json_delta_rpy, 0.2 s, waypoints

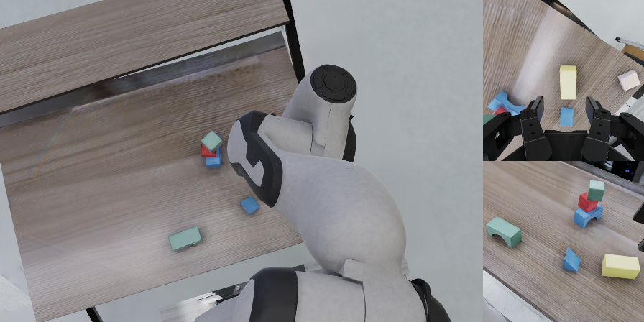R 272 -115 110, -8 18 -98, -87 -49 -2, 53. Camera 46 40 1364, 19 -6 -98, -29 -96 0

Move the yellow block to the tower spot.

{"arm": {"position": {"x": -3.5, "y": 0.0, "z": -27.9}, "rotation": {"roll": -0.1, "pitch": 1.4, "yaw": 1.5}}}
